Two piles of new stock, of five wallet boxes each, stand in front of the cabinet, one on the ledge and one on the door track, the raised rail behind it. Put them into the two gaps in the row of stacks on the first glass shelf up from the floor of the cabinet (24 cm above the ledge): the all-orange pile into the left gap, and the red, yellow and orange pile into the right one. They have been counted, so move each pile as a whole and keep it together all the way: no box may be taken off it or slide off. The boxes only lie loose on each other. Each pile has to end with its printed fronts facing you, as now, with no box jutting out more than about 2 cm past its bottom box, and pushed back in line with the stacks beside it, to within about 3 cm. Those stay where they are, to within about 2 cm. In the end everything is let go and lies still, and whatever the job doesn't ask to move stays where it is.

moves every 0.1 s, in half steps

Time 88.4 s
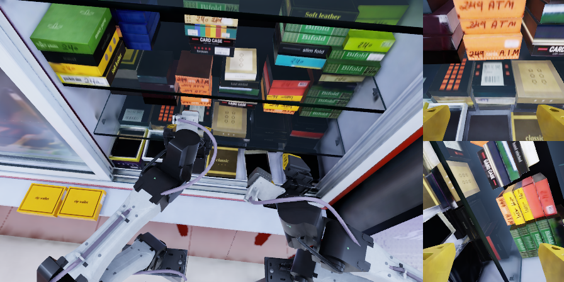C557 R542643323495523597545414523078 L481651360511531595599507486079

hold
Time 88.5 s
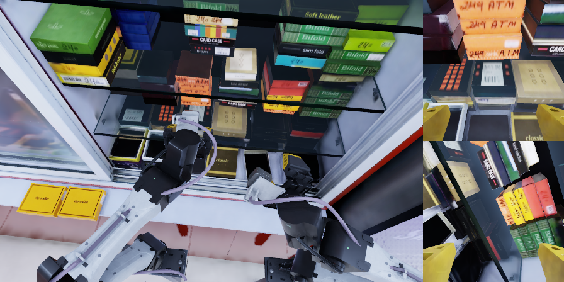C557 R542643323495523597545414523078 L481651360511531595599507486079

done
